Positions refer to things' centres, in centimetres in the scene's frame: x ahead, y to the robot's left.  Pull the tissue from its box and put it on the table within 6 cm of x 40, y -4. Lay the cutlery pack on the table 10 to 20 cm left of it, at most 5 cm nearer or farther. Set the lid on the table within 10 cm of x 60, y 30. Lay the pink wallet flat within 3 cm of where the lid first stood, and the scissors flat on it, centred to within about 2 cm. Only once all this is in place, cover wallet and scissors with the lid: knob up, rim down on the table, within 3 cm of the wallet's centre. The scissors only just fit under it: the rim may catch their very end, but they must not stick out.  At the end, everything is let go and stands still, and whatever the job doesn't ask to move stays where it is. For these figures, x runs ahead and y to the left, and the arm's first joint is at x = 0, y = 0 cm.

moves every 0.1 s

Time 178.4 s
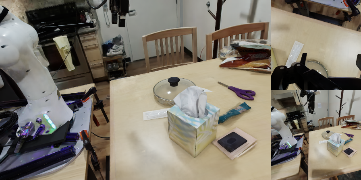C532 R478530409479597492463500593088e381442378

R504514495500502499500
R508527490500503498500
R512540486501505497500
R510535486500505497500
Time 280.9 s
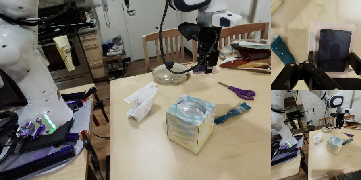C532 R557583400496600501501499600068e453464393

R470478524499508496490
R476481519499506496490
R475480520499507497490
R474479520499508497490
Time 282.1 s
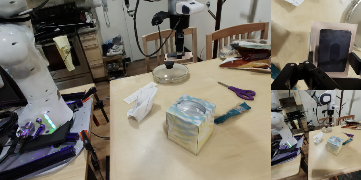C532 R535573420497600499520501598068e435451395

R500529502500506496490
R503539501500508496490
R505547501500509497490
R507551502501507498490
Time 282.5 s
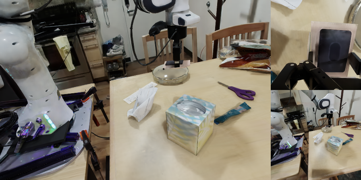C532 R533584419498600498527502596068e438453397

R508552504501505498490
R509552505502503497490
R509540506502503497490
R509539505502502498490
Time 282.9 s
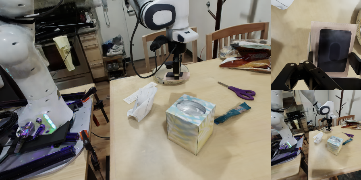C532 R533598419498600498529503596068e445459401

R510539504502502498490
R511540504502501498490
R512531503503501497490
R513528503503501497490
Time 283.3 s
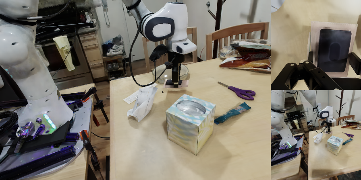C532 R532609419498600498530503595068e449464403

R514525503503500497490
R515523503502500498490
R514521502502499498490
R515518502502499498490
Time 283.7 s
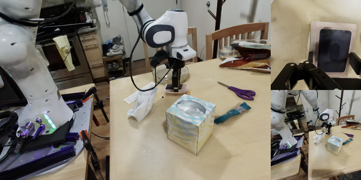C532 R532615419498600498531503595068e453467404

R514516502502499497490
R514514502502499497490
R513511502502499497490
R513508502503499498490
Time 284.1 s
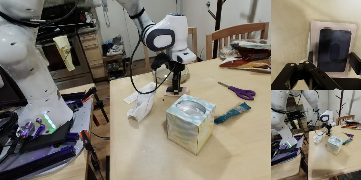C532 R532618419498600497531503595068e454469405

R513505502503499498490
R513503502502499498521
R513503502502500497521
R512503502502499498521
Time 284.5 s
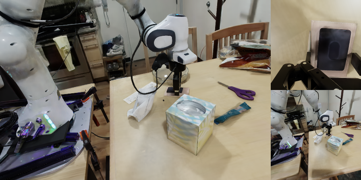C532 R533618420499600499531502595079e455470405

R510503501502499498514
R507503500501499499505
R504502499
R502501499
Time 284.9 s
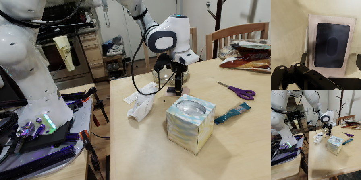C532 R535619420500600500530500595088e456471405

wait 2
R499499499
R499499499
R499499499
R496499498
R493499497
R492499497
R492499497
R492498497
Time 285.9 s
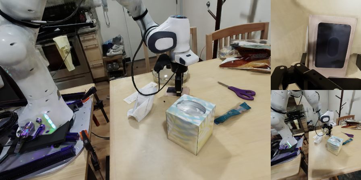C532 R535620420500600500530500595088e456471405

R493498498
R494497498
R494497498
R494497498
R494497499
R495496499
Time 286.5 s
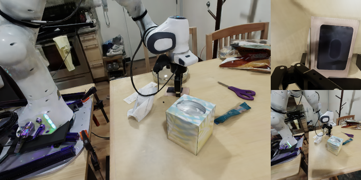C532 R534620419500600500530500595088e456471405

R497496500
R498497501
R499498501
hold
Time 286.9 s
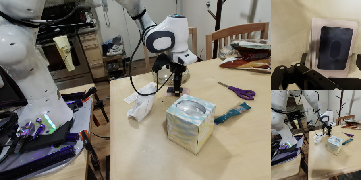C532 R534619419500600500530500595088e455470404

hold
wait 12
R502490500500501500500
R504480500
R508475499500504500500
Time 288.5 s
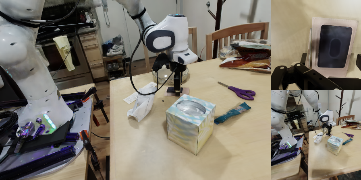C532 R534618419501600500530500595088e455470405

R511472499500507500500
R517476497500511501500
R523482497500513502500
R533488495500516503500
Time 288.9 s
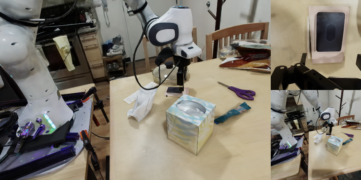C532 R540611418503600500538499592088e453468404

R541493494500518503500
R547498494500519502500
R551503493500520502500
R552505493500520503500
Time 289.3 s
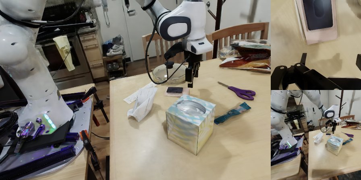C532 R552608416503600500554499584088e457472404

R553506492500520503500
R554506491500520503500
R555505491500521502500
R554505491500521502500
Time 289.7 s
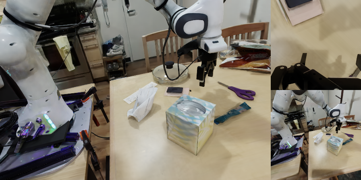C532 R566607413502600500568499573088e463481404

R554505491500521502500
R554505491500520502500
R552506491500519502500
R541507493500515502500
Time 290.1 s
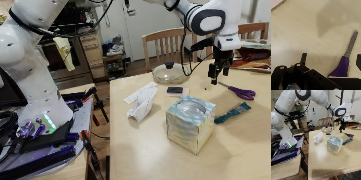C532 R580606411502600500580498560088e469492403

R535507493500513502500
R531507494500512502500
R528505493500512502500
R525505493500511502500
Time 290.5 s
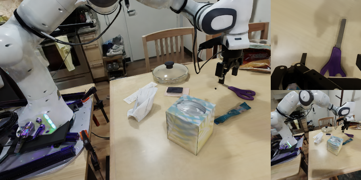C532 R588607411502600499585499552088e473502401

R522505492500510502500
R519505492500508502500
R516505492500508502500
R515504492500507501500
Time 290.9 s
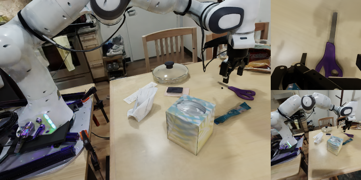C532 R592607410501600499588499548088e476511399

R514504492500507501500
R513504491500507501500
R509504491500506501500
R507504490500506501500e503534485
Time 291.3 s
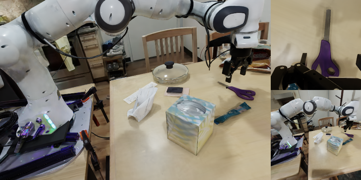C532 R595607410501600500589500545088e477519396

R504504490500505501500
R502502489500505501500e501516491
R502501487500505500500e501509493
R501500487500505501500e501505495
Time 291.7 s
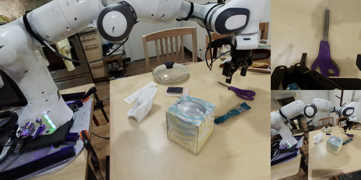C532 R596608410500600500590500544088e477524394

R501498489500503500500e500503497
R501497495e500502500
R501498500e500501502
R500499502e500501503
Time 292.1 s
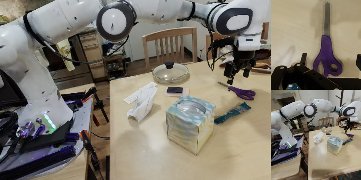C532 R596608408500600500592500540088e477525393

R499500502
hold
R500500497e500500498
R500500496e500500497
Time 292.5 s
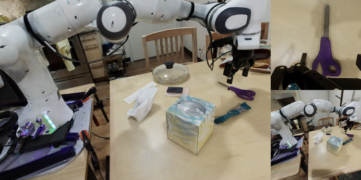C532 R596608409500600500591500542088e477525394

R500500497e500501497
Re500501498
hold
hold
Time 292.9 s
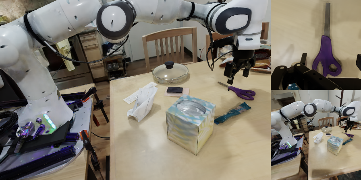C532 R596608408500600500591500542088e477525394

R499503501500501501470
R499506500500501501470
R500508500500501500473e500515495
R502509500500501500482e500517494
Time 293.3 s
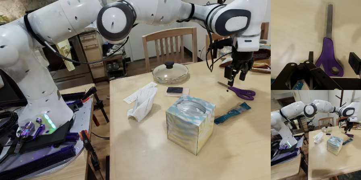C532 R595610408499600500591501542063e477526394

R503507499500501499491
R504507497
R505507497
R505507497
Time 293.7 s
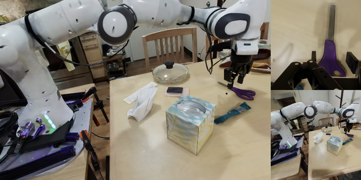C532 R594613408498600500590501543058e477528393

R505507497
R506506497
R506507497499502498500
R507507497499502498500
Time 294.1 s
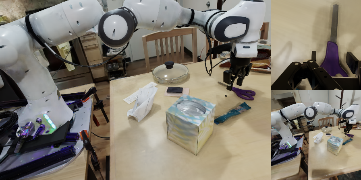C532 R594615408498600500590502543058e477530393

R508508498500503498500
R509508498500503498500
R510507498500503497500
R510504497499503497500
